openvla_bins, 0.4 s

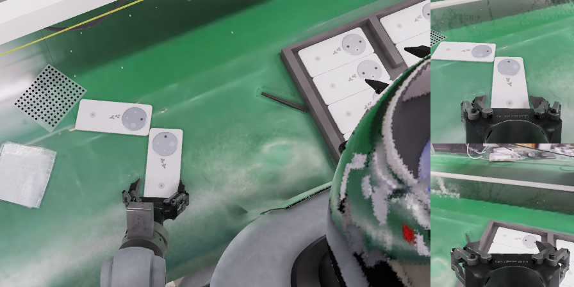R 317 -149 932, -52 -37 77, 77 -60 22, 102. L -114 77 1025, 3 -45 89, 100 4 -2, 83. Camera 1012, 0 -31 -95

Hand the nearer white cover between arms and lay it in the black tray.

128 128 128 128 128 128 255 130 132 133 128 128 128 207
